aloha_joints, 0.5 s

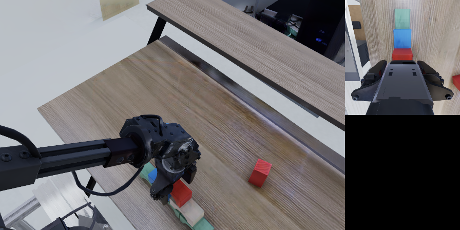R joints -8 -11 47 1 56 -96, 199 -21 81, 0 1 -100, 100 -3 0, 55. Camera 38 -180 589, 43 43 -79, 71 -70 0
[-0.145, -0.201, 0.822, 0.017, 0.970, -1.683, 0.99]

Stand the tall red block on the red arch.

[-0.167, -0.261, 0.621, 0.015, 1.223, -1.738, 1.00]
